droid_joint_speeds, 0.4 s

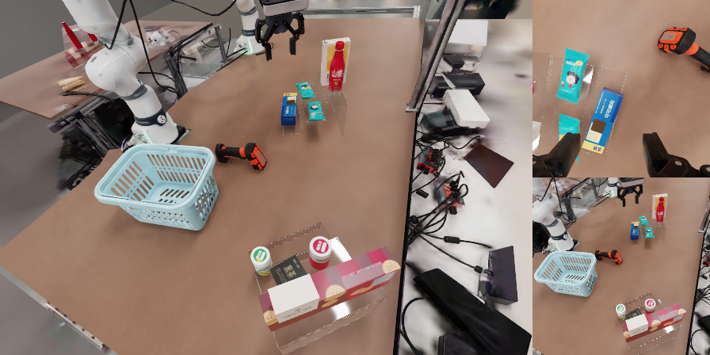R joints 12 1 10 -111 1 111 75, 514 210 318, -4 2 -100, -79 -61 2, 64. Camera 841 -541 643, -36 56 -75, 91 41 -13

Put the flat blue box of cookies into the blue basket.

[0.10, 0.15, 0.07, -0.07, -0.09, 0.23, 0.69, 0.00]
